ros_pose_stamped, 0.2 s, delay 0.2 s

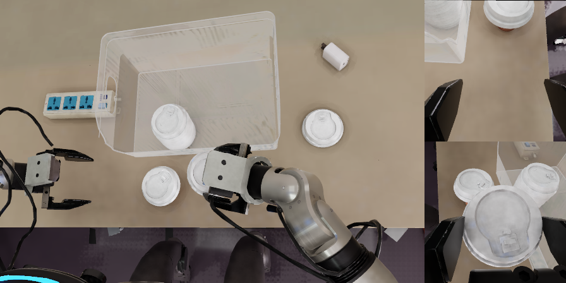R 246 -59 138, 15 82 -55, 99 -13 9, 71. L 220 207 96, 11 -70 -71, -99 -16 1, 81. Camera 155 -194 705, 24 24 -94, 11 -97 -22
right_pose: {position: {x: 0.2465, y: -0.0585, z: 0.1382}, orientation: {x: -0.647, y: -0.596, z: -0.381, w: 0.285}}
right_gripper: {position: 0.0712}
left_pose: {position: {x: 0.2197, y: 0.2073, z: 0.0957}, orientation: {x: 0.707, y: -0.595, z: 0.287, w: 0.252}}
left_gripper: {position: 0.0806}

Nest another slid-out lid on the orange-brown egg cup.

right_pose: {position: {x: 0.2299, y: 0.0108, z: 0.0989}, orientation: {x: -0.639, y: -0.667, z: -0.258, w: 0.282}}
right_gripper: {position: 0.0658}
left_pose: {position: {x: 0.2197, y: 0.2073, z: 0.0957}, orientation: {x: 0.707, y: -0.596, z: 0.287, w: 0.253}}
left_gripper: {position: 0.0818}
